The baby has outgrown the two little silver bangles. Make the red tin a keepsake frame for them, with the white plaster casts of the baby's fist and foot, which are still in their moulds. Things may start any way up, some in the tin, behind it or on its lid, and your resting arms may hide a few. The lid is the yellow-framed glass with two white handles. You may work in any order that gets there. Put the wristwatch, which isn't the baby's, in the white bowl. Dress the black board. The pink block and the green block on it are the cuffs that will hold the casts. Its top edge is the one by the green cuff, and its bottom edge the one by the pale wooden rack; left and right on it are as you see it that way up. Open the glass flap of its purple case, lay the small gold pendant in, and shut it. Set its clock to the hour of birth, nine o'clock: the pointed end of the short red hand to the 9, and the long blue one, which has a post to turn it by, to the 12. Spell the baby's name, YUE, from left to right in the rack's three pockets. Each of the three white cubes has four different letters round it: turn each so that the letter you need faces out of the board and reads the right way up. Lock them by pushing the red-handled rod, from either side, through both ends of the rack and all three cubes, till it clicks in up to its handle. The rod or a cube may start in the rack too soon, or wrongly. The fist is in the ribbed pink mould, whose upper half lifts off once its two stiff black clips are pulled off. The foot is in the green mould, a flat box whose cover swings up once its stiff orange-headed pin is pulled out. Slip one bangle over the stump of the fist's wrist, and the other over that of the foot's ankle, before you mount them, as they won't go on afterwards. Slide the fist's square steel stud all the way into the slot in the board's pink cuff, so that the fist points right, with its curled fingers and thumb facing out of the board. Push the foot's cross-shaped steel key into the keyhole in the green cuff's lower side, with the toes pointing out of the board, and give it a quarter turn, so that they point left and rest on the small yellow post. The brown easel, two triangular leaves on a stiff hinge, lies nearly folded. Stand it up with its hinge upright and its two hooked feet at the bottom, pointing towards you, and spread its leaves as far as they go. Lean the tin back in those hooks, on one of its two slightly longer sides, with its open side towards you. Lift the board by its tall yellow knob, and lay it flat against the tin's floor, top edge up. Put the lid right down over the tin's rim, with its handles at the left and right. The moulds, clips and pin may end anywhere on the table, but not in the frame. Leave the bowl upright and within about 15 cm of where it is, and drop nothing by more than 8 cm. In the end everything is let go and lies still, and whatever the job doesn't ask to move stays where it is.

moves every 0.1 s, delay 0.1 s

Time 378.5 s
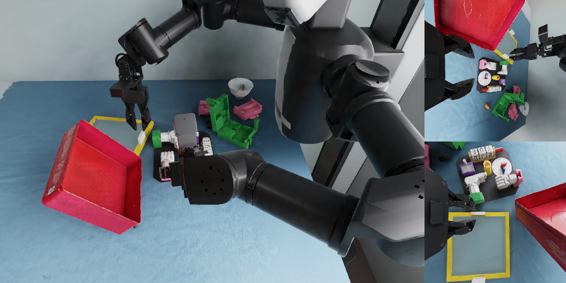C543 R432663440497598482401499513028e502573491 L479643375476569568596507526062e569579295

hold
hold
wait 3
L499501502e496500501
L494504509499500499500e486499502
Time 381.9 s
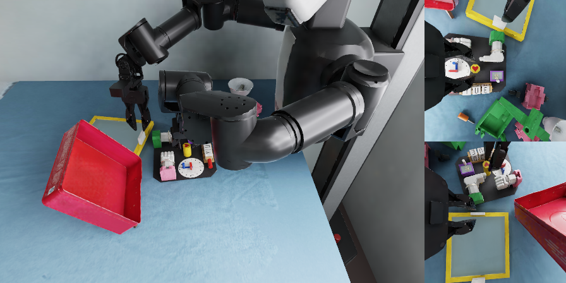C543 R432663439497598481401500513028e502574491 L478670423494594534599501515041e512578336

L500507502
L500508503
L501508503
L501506502
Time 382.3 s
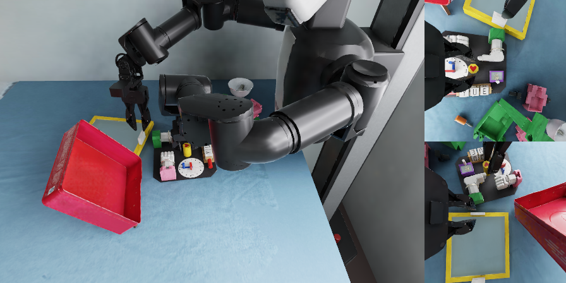C543 R432663439497598481401500513028e502574491 L478672424494594534599501515041e511580337

L500504502
L500503501500500500460
L500501501500500500460
L499500500500500500470
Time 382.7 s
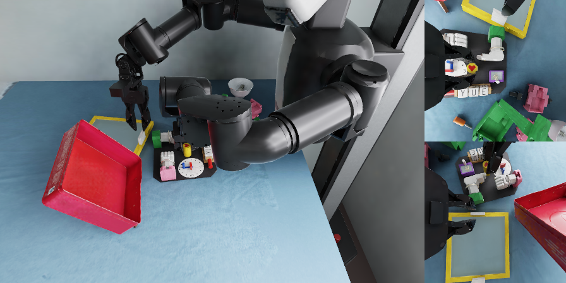C543 R432663439497598481401500513028e502574491 L478674424495594534599500515031e511581338

L500500500500500499473
L500500500500500500473
L500500500500500500473
L502495500
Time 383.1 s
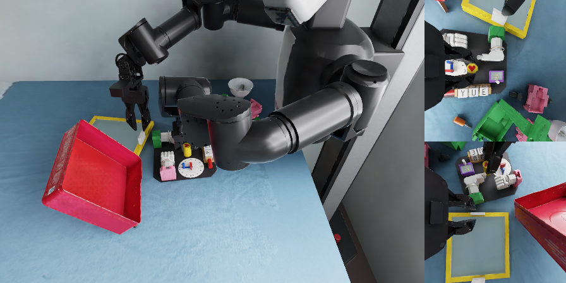C543 R432663439497598481401500513028e502574491 L478674424495594534599500515028e511581338

L504491500
L506486501
L504482503
L503481504
